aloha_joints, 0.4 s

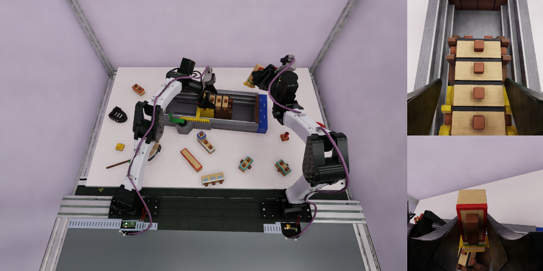R joints 8 95 62 28 -7 30, 505 -196 249, 96 26 -7, 19 -84 -51, 31. L joints -20 146 132 -42 64 53, 491 -20 99, -7 -92 -38, -100 8 0, 87. Camera -168 6 935, 48 2 -88, 2 -100 -2
[-0.356, 2.552, 2.311, -0.727, 1.115, 0.919, 1.00, 0.138, 1.650, 1.087, 0.489, -0.123, 0.531, 0.36]

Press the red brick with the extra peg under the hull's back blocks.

[-0.379, 2.557, 2.286, -0.668, 1.141, 0.891, 1.00, 0.138, 1.650, 1.087, 0.489, -0.123, 0.531, 0.00]
